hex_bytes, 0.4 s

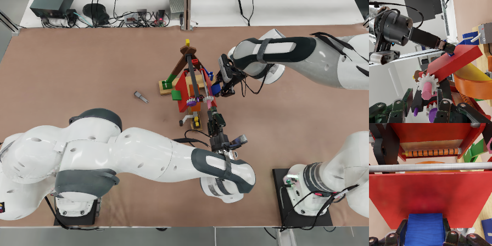R 143 770 457, -51 86 -8, -17 -1 98, 51. L 106 705 317, -18 -4 98, -17 98 0, 37. Camera 934, -1 94 35, 100 1 0

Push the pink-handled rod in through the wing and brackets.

800800800800800800DF980580188E80B8057F98EC
